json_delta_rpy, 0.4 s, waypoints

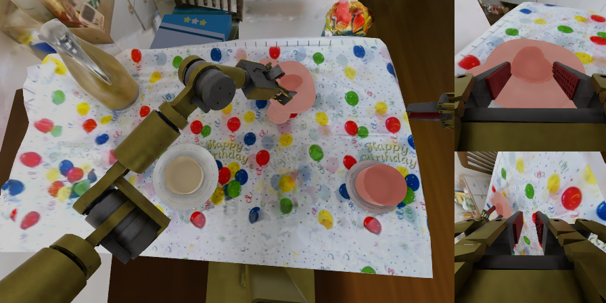R 536 -319 128, 33 58 -74, -35 -65 -67, 20. L 656 -22 48, 35 -66 -66, -88 -47 0, 66. Camera 292 105 621, 24 8 -97, 6 -100 -7

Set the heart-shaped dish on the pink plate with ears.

{"right": {"position": {"x": -1.3, "y": 1.8, "z": -1.8}, "rotation": {"roll": 0.2, "pitch": 0.0, "yaw": 0.5}, "grip": 0.27}, "left": {"position": {"x": 1.4, "y": 3.8, "z": -21.0}, "rotation": {"roll": 0.3, "pitch": -0.1, "yaw": 0.2}, "grip": 0.97}}
